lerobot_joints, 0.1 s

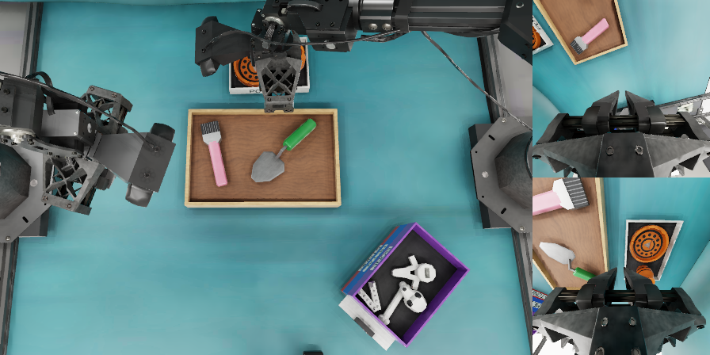R joints -21 29 -4 1 66 -20, 161 -28 62, -2 -1 -100, 100 0 -2, 13. L joints 0 -17 36 0 70 18, 0 213 154, 0 -1 -100, -95 31 0, 12. Camera -128 -3 673, 20 0 -98, -2 -100 0
{"right_j1.pos": -21.1, "right_j2.pos": 29.0, "right_j3.pos": -4.3, "right_j4.pos": 0.5, "right_j5.pos": 65.8, "right_j6.pos": -20.3, "right_grip.pos": 20, "left_j1.pos": -0.4, "left_j2.pos": -16.6, "left_j3.pos": 36.2, "left_j4.pos": -0.1, "left_j5.pos": 70.2, "left_j6.pos": 18.2, "left_grip.pos": 19}

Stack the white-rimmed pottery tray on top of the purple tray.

{"right_j1.pos": -21.7, "right_j2.pos": 29.4, "right_j3.pos": -5.7, "right_j4.pos": 0.4, "right_j5.pos": 65.9, "right_j6.pos": -20.6, "right_grip.pos": 18, "left_j1.pos": -0.4, "left_j2.pos": -16.6, "left_j3.pos": 36.2, "left_j4.pos": -0.1, "left_j5.pos": 70.1, "left_j6.pos": 18.2, "left_grip.pos": 18}
